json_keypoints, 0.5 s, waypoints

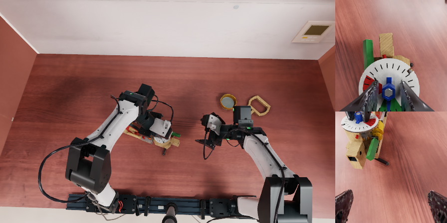R 296 -107 124, 21 78 -59, 97 -25 1, 90. L 272 56 132, -23 -50 -83, -90 44 -1, 25. Camera 47 17 934, 38 2 -93, 4 -100 -1
{"right": {"points": [271.1, -200.4, 195.8, 243.3, -93.4, 123.8, 349.4, -121.1, 125.2]}, "left": {"points": [300.3, 115.8, 232.0, 252.1, 65.4, 131.8, 292.3, 45.9, 132.2]}}

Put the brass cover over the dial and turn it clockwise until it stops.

{"right": {"points": [361.6, -238.1, 212.8, 334.8, -145.0, 122.9, 441.9, -171.9, 131.4]}, "left": {"points": [311.8, 137.8, 271.7, 264.9, 86.8, 171.2, 304.9, 67.7, 172.1]}}
